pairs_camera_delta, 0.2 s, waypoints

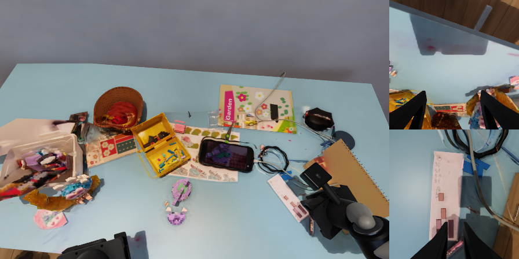R 279 179 532, -18 11 98, 82 -53 21, 16. L -173 238 434, -10 17 98, -96 23 -14, 58. Camera 597, 1 -49 -87

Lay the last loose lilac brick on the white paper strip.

R: position x=+0 y=+0 z=-6 rotation rx=-1.0 ry=+0.0 rz=+0.1 grip=+1 | L: position x=+0 y=+0 z=+0 rotation rx=+0.1 ry=+0.0 rz=+0.0 grip=+1
